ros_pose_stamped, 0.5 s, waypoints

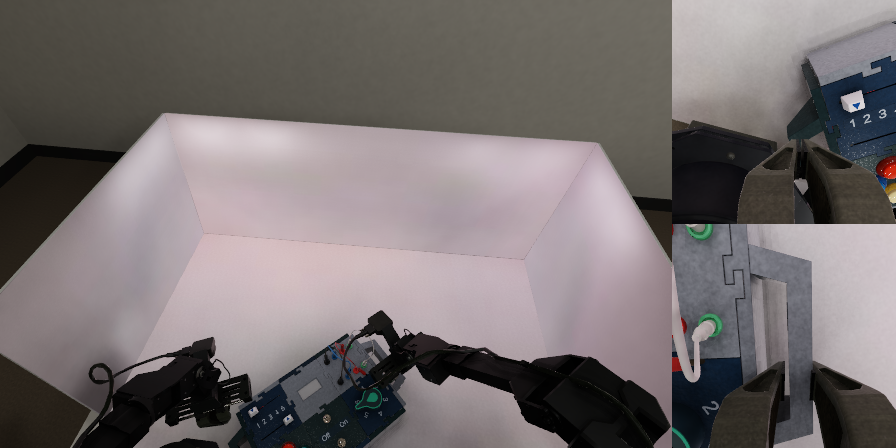R 276 -96 84, 19 10 -98, 64 -76 5, 15. L 116 252 146, -8 -10 -99, 37 -93 7, 0. Camera -51 30 927, 68 4 -74, 9 -100 2
right_pose: {position: {x: 0.2757, y: -0.0964, z: 0.0837}, orientation: {x: -0.933, y: -0.344, z: -0.109, w: 0.014}}
right_gripper: {position: 0.0150}
left_pose: {position: {x: 0.1158, y: 0.2520, z: 0.1460}, orientation: {x: 0.980, y: 0.185, z: -0.050, w: 0.044}}
left_gripper: {position: 0.0000}

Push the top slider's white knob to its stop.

right_pose: {position: {x: 0.2717, y: -0.0798, z: 0.1336}, orientation: {x: -0.921, y: -0.360, z: -0.146, w: -0.043}}
right_gripper: {position: 0.0000}
left_pose: {position: {x: 0.1124, y: 0.2494, z: 0.1321}, orientation: {x: 0.980, y: 0.185, z: -0.055, w: 0.042}}
left_gripper: {position: 0.0005}
